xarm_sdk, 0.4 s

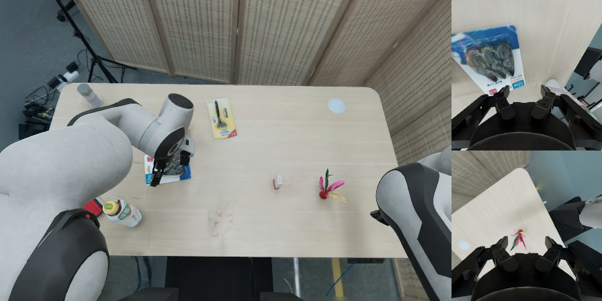R 364 -402 261, -1 -1 -100, -88 48 0, 85. L 464 237 61, -36 37 -86, -93 -9 35, 73. Camera 224 -4 882, 38 0 -92, 4 -100 1
right.set_servo_cartesian([364.5, -402.3, 261.4, 179.8, -0.5, -118.8])
right.set_gripper_position(849)
left.set_servo_cartesian([464.5, 236.7, 61.4, 157.8, 21.9, -93.3])
left.set_gripper_position(732)

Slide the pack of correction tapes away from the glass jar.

right.set_servo_cartesian([364.6, -399.1, 262.2, 179.8, 0.1, -118.7])
right.set_gripper_position(846)
left.set_servo_cartesian([464.2, 236.6, 61.6, 157.8, 21.8, -93.4])
left.set_gripper_position(733)
